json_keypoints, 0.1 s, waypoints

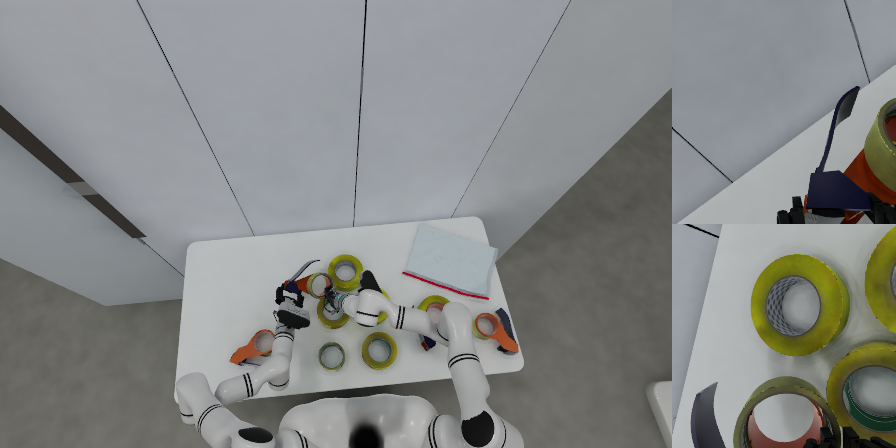R 411 64 141, 37 31 -88, -81 -36 -47, 7. L 439 190 156, 85 -5 -53, -32 -84 -43, 51. Camera 59 47 1397, 45 -2 -90, -8 -100 -2
{"right": {"points": [366.8, 27.2, 245.9, 422.2, 69.4, 147.2, 400.1, 59.6, 134.4]}, "left": {"points": [337.9, 195.1, 219.4, 428.2, 159.5, 140.3, 450.7, 219.7, 171.1]}}

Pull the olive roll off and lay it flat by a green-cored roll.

{"right": {"points": [353.6, 15.6, 280.2, 405.7, 55.8, 179.3, 389.6, 48.4, 170.0]}, "left": {"points": [337.7, 195.5, 218.9, 434.5, 176.5, 148.9, 444.2, 202.0, 161.9]}}
